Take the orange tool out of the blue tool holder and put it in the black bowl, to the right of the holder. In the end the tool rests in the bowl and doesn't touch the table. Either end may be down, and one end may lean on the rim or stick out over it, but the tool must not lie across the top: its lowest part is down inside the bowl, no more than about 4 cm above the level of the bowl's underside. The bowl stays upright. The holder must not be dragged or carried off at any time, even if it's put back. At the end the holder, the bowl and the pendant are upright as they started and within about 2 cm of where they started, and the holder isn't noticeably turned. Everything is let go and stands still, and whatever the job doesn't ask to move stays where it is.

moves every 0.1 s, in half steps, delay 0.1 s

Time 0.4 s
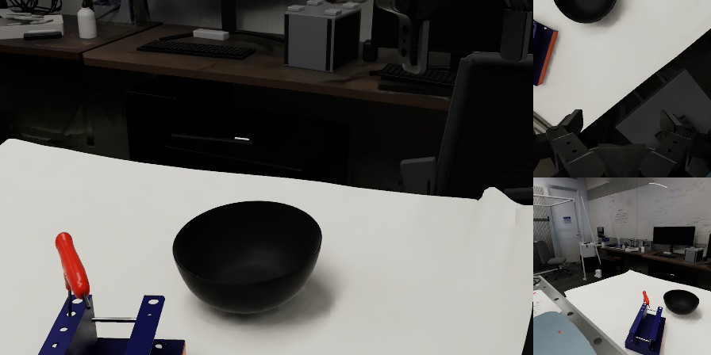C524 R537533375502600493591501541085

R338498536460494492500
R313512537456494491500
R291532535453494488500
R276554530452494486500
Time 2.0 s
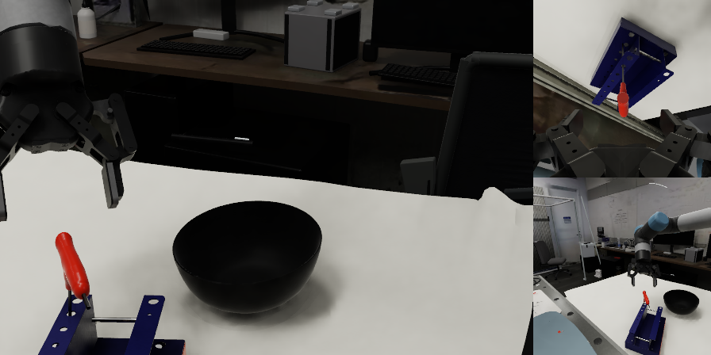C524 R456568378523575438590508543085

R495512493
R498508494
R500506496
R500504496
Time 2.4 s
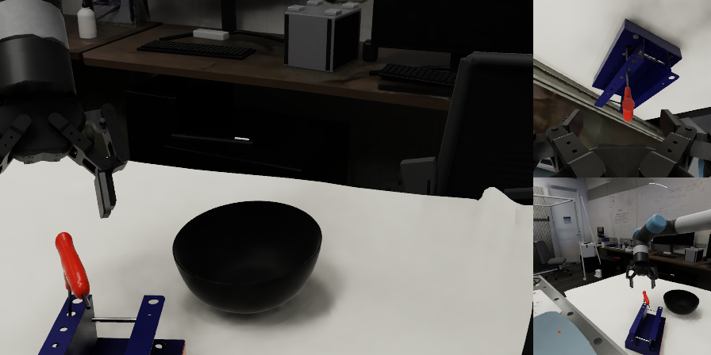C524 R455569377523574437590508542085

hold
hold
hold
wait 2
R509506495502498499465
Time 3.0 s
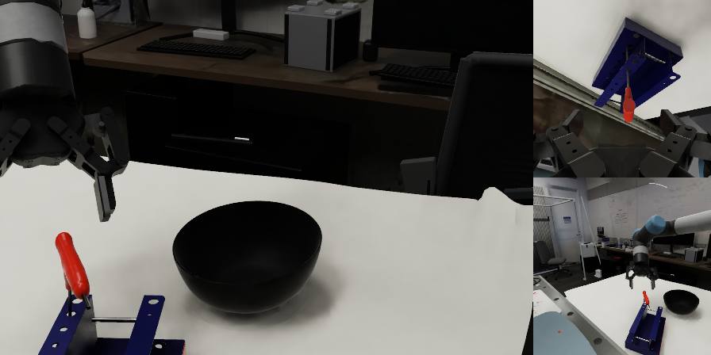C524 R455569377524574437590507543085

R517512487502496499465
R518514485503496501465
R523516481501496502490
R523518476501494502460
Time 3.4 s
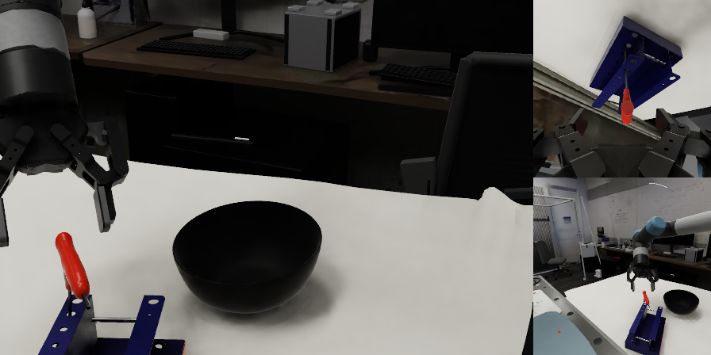C524 R457571375525574437590507544061

R520518480501496502475
R519518478501496502480
R517520477501498502480
R512516481501498502485
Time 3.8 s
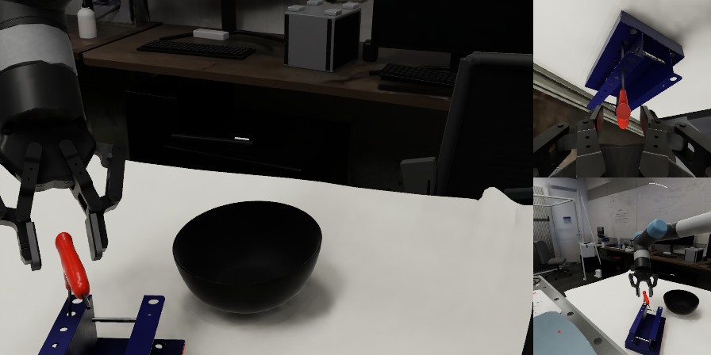C524 R459574373526574437589507545036

R509514484501498502491
R506508489500500500491
R503504492500500500494
R503498497502500499472
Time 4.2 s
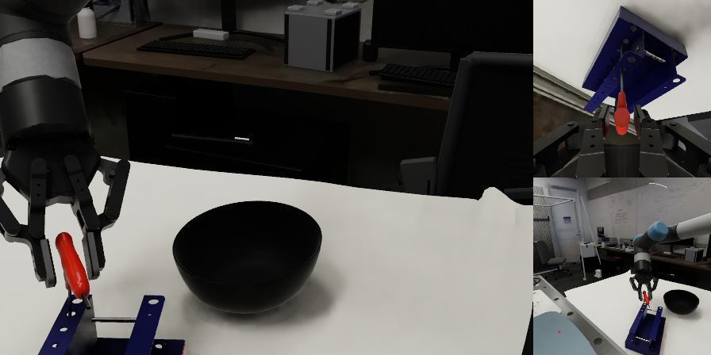C524 R460576371526573437589507546028

R501496497503500501473
R502496499503500501475
R502494499501500502476
R502490499501500502485
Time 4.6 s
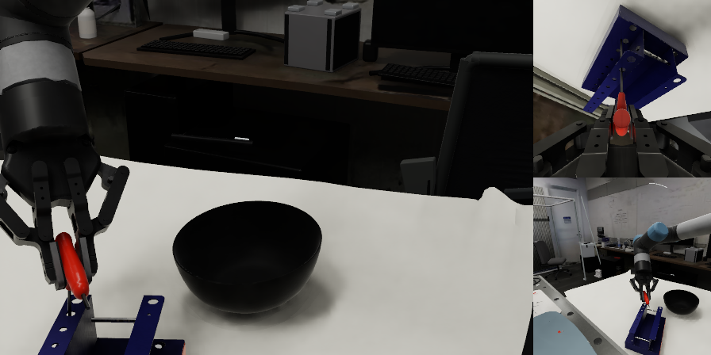C524 R460576371526574438589507546015

R502486499500500500486
R502478499500500500486
R504470499
R505458496
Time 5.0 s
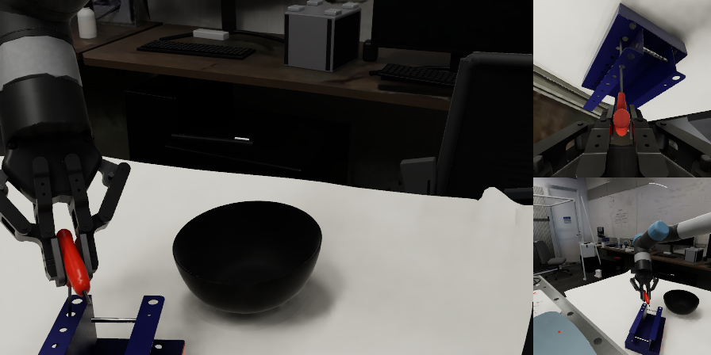C524 R461575370526574438589507546014

R505450496
R505440496
R504434494
R504430494
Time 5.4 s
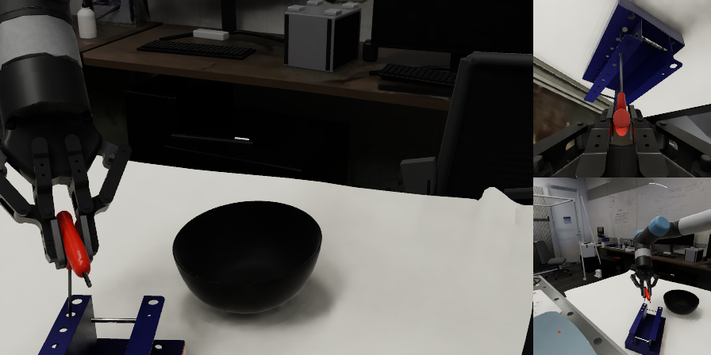C524 R461570370526574438589507546014

R503426492
R505424492
R505422492
R505418492
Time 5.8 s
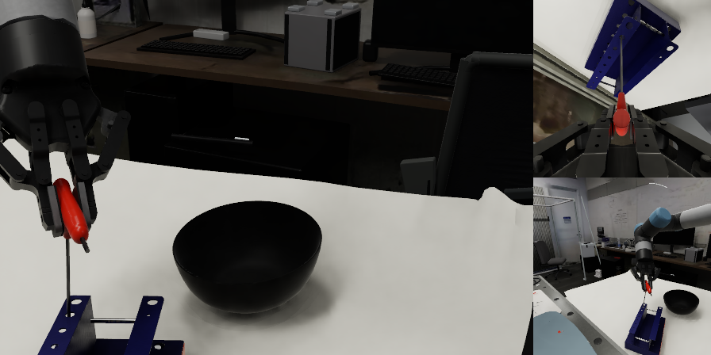C524 R462562369526574438589507546014

R505416492
R506400489
R508386488
R511364485
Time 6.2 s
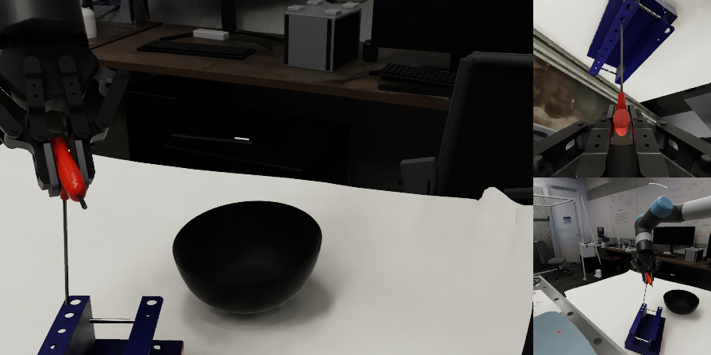C524 R463550368526574438589507546014

R513348484
R510378488
R507412491
R504448494
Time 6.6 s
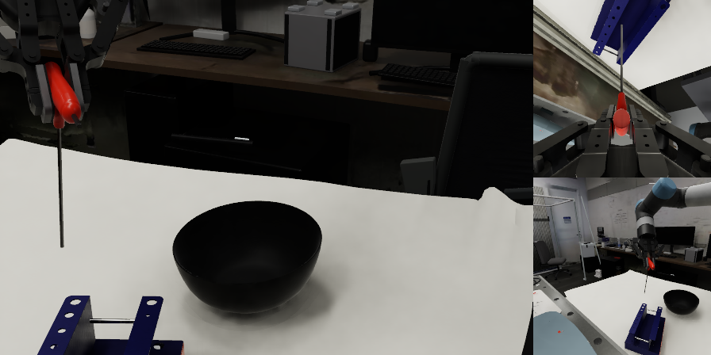C524 R464536366526574438589507546014

R503472497
R502488499
hold
R498506501
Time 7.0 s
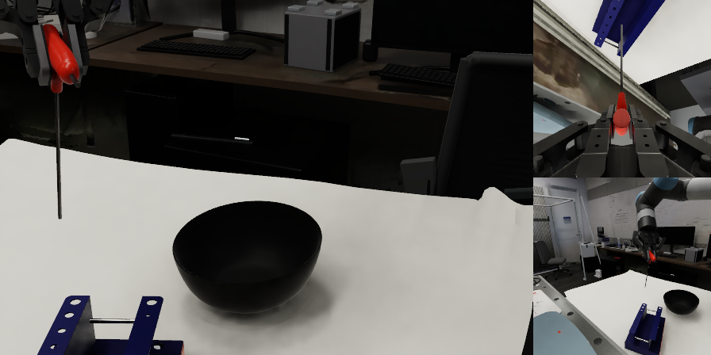C524 R465530366526574438589507546014

R498510501
R499510503
R499510503
R498508501
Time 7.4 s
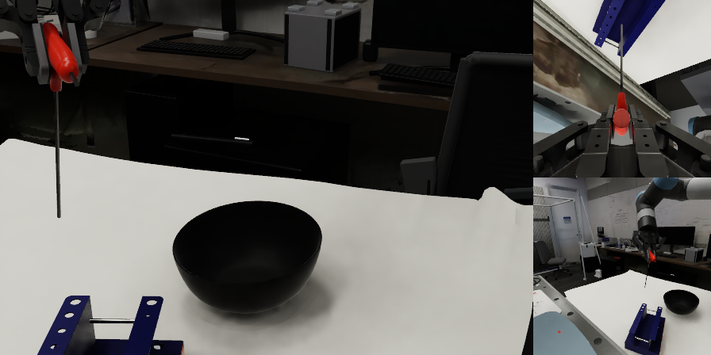C524 R465531366526574438589507546014

R500506500
hold
hold
hold
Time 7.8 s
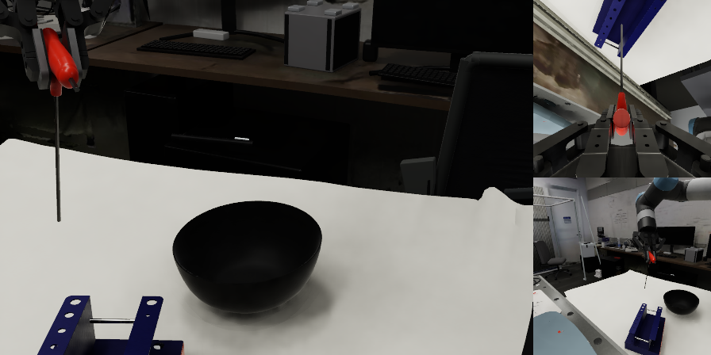C524 R464531366526574438589507546014

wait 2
R501502502
R501510508503498503490
R500522517508498505490
R501538530514496508490
R500552540519494510490
R503566552525492514490
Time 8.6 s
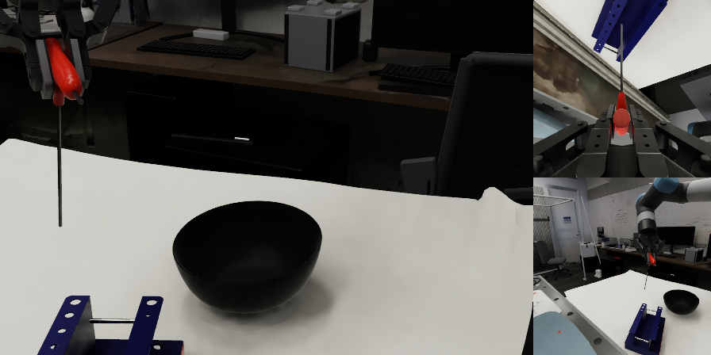C524 R464534367525576440588507547014

R503580565530492516490
R507590574535490519490
R510600582539490519490
R513604589545490522490
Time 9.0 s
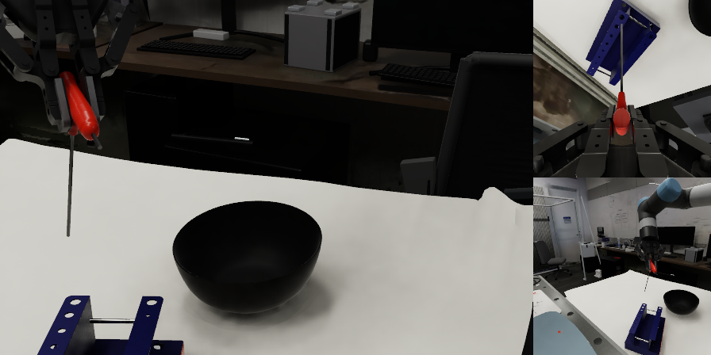C524 R465545375522585452586507551014

R517608594549490522490
R522608598552492523490
R528604601554492524490
R534598600556494524490
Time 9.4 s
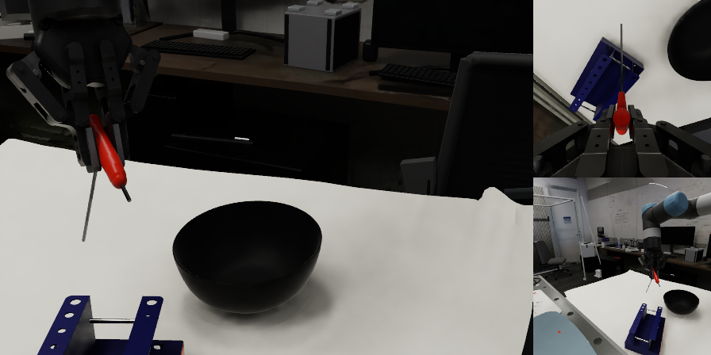C524 R466557385516593468583505555014

R541592598558496523490
R549582595560498522490
R558572589560498522490
R564562583559500520490
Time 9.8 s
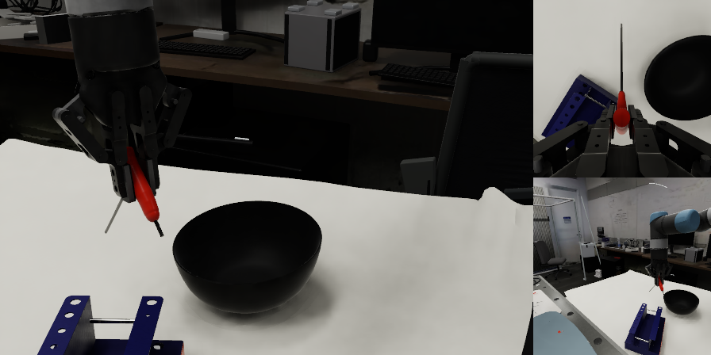C524 R471569397508599491582499557014

R569550574557502521490
R574538566557504519490
R578528558554506518490
R579518549549506518490
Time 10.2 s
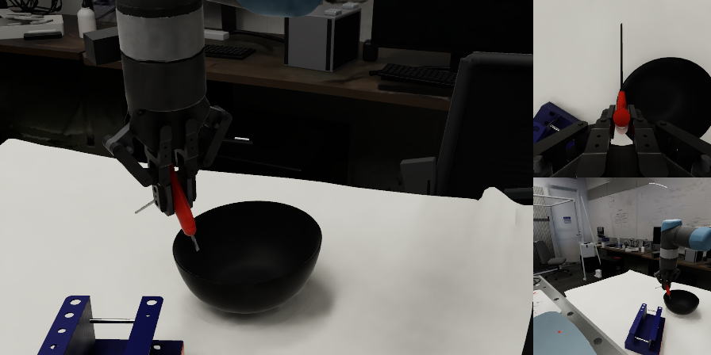C524 R480577407498598518583491556014

R580510540547508516490
R577504533542508514490
R572500526537508512490
R563496519530506512490
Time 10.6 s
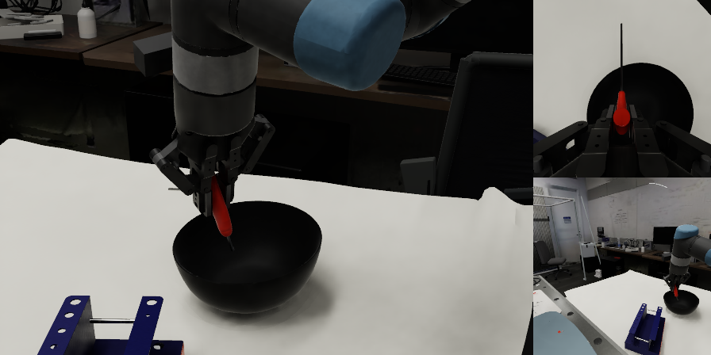C524 R489579412493593536585487551014

R553494514524506508490
R538494511517504506490
R524494508512504504490
R515494505508502503490
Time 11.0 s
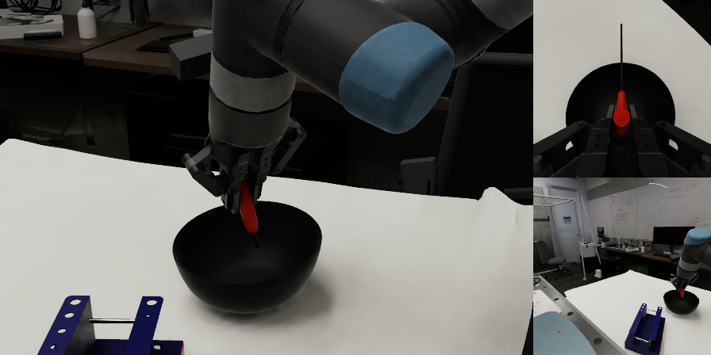C524 R494579413491589544586485548014

R508496503
R503496503
R503496501
R501496502
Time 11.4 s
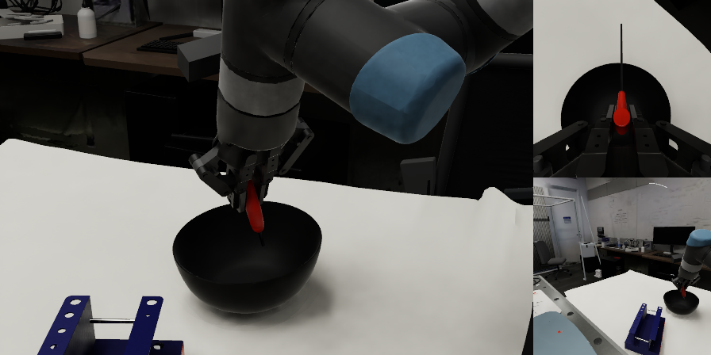C524 R496578413491588546587485547014

hold
hold
hold
hold
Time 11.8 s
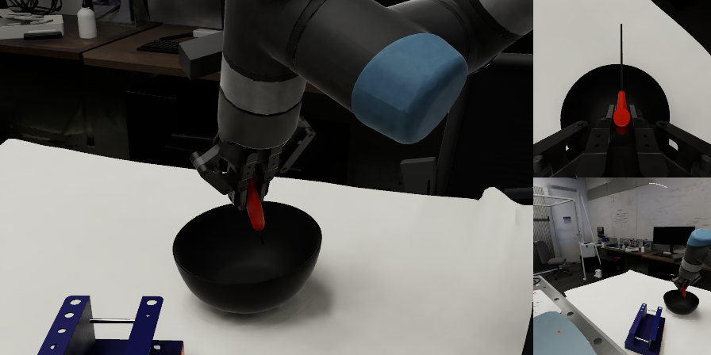C524 R496578413490588546587485547014

hold
R500510500508500503490
R501520502515500507490
R503530501523500510490
R503540501527500513490
R504546500526500512490
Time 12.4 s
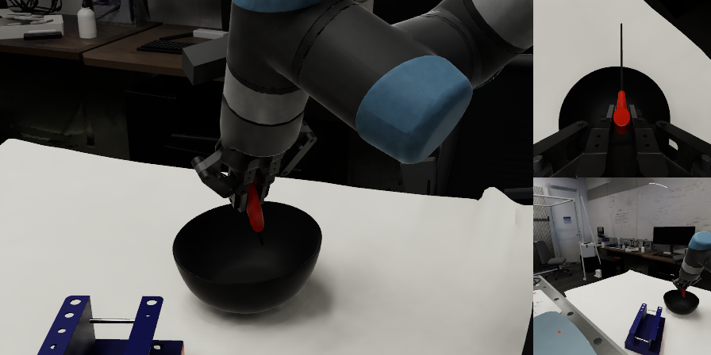C524 R496580414487584552587484546014

R504550499523500510490
R504552499521500509490
R503544497514500508490
R503544497510500505490
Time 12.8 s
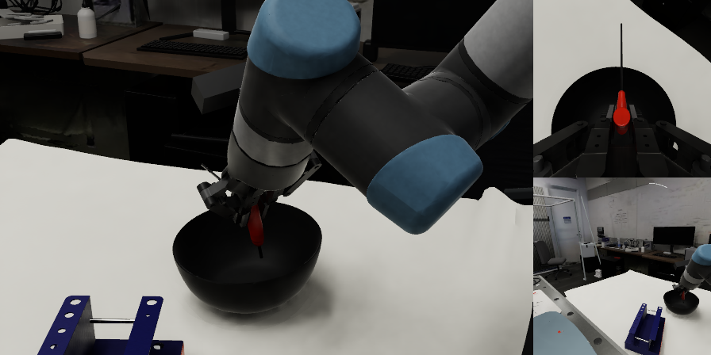C524 R496585414484578560588484544014

R501546497505498502490
R501538497
R501532497
R500526496
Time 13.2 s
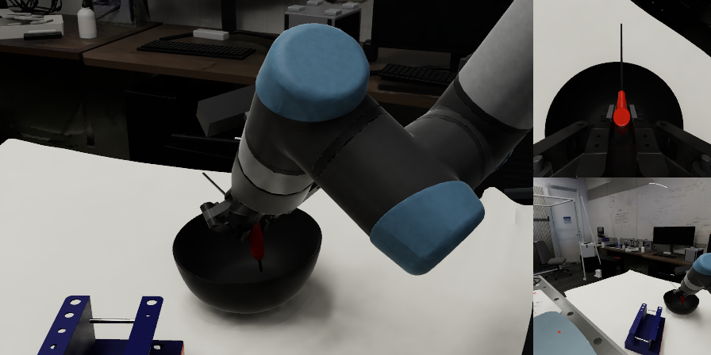C524 R496589414482576562588484544014

R500520496500500500516
R501514497500500500516
R501510497500500500534
R500508496500500500534
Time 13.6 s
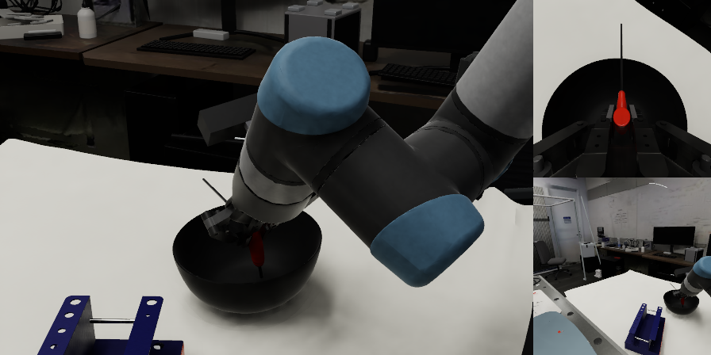C524 R496590414482576562588484544015

R500504496500500500540
R502500493499500498530
R503488486499500498527
R505476479499500498518
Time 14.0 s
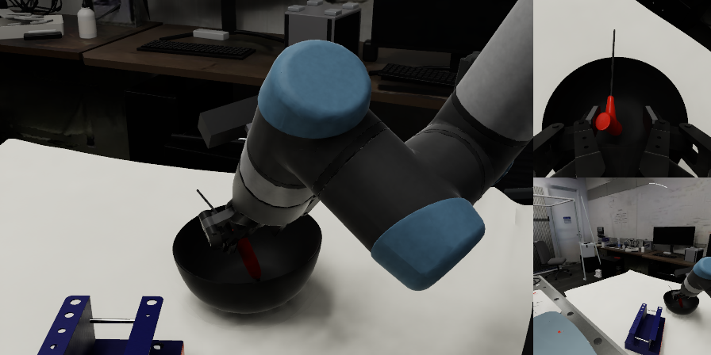C524 R497591414482576562588484544053

R509446469500500500527
R511420462500500500522
R512386459500500500522
R510362460500500500519
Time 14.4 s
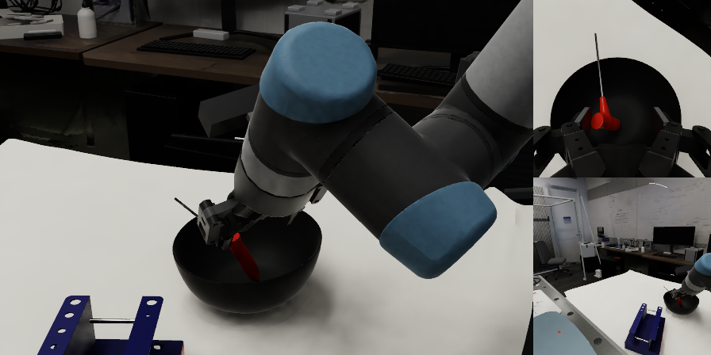C524 R498584410483576562588484544074

R508386471500500500511
R506416481500500500505
R502448489
R500470496
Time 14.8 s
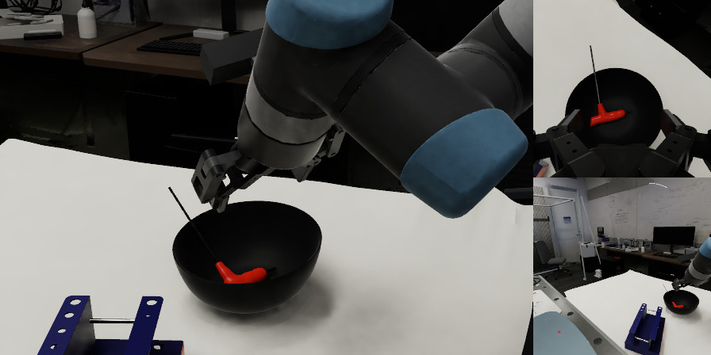C524 R499573407483576562588484544085

R499482498
R499488498
R498492501
R498496501
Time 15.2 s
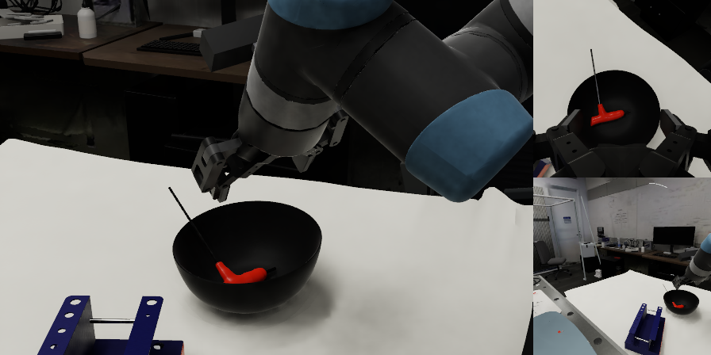C524 R499570407483576562588484544085

hold
hold
hold
hold
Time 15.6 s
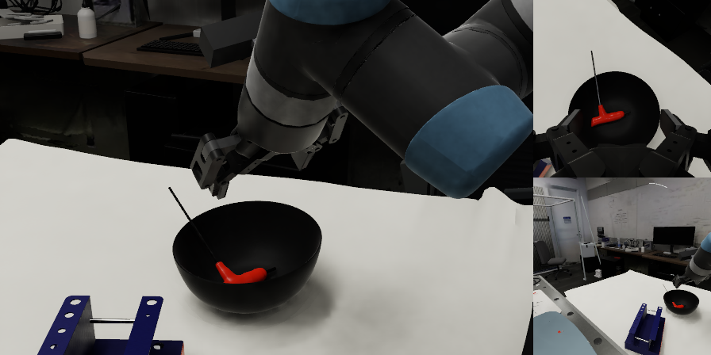C524 R499570407483576562588484544085

hold
hold
hold
hold
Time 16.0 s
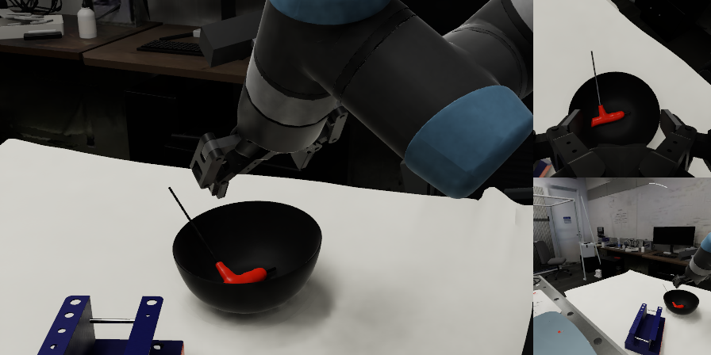C524 R499569407483576562588484544085

hold
hold
hold
hold
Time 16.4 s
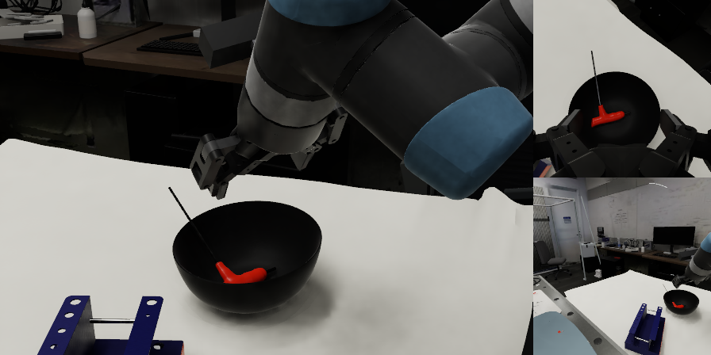C524 R498570407483576562588484544085

hold
hold
hold
hold
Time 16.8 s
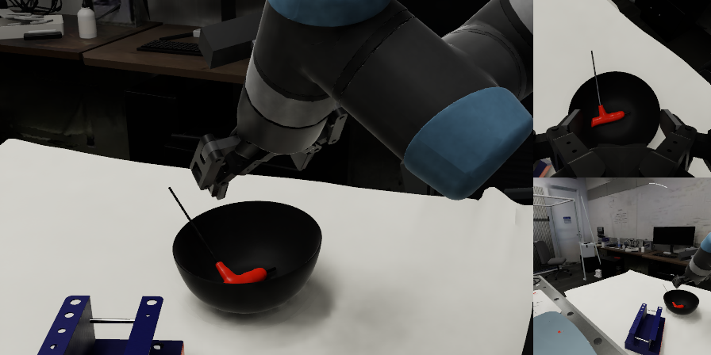C524 R498570407483576562588484544085

done
